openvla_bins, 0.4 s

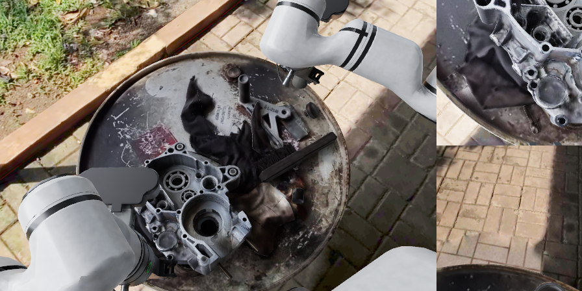R 185 -155 703, 27 0 96, 86 45 -24, 35. L -108 215 531, 0 46 89, 100 -1 1, 21. Camera 644, 0 -46 -89

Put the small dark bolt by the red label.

107 136 99 120 108 92 98 128 132 141 128 127 127 86
